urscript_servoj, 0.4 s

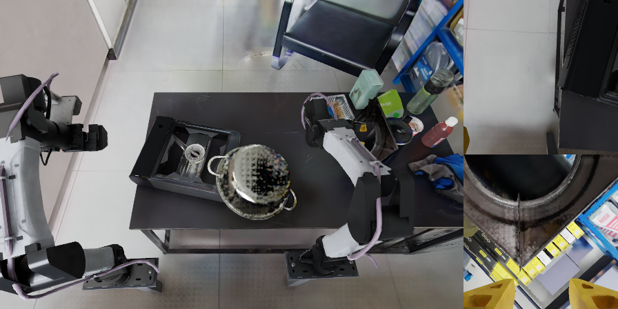R joints 4 88 63 -43 68 -67, 323 -431 219, 21 -91 -35, 72 -10 68, 33. L joints 14 77 97 -83 7 11, 275 347 314, 46 0 -89, 2 -100 1, 94. Camera -124 -13 889, 51 -3 -86, -5 -100 1
servoj([0.0688, 1.5407, 1.1064, -0.7470, 1.1867, -1.1710]) # right
rq_move(166) # right
servoj([0.2392, 1.3467, 1.6890, -1.4511, 0.1167, 0.1980]) # left
rq_move(0) # left

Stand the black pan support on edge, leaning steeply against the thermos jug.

halt
